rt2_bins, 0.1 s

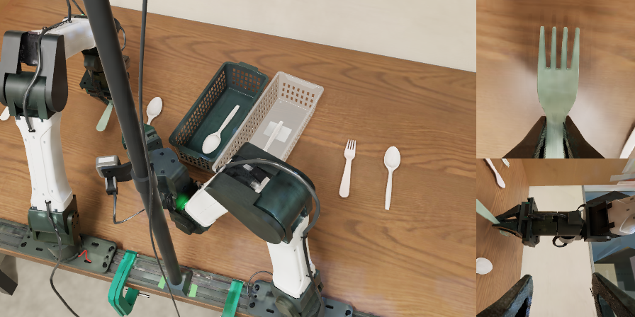R 220 165 193, 67 74 -1, 0 1 100, 48. L 379 308 49, 2 4 -100, 7 -100 -4, 14. Camera -278 -197 977, 52 14 -84, 26 -97 0

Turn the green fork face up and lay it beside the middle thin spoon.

0 128 128 128 128 128 128 124 128 128 126 127 128 127 255
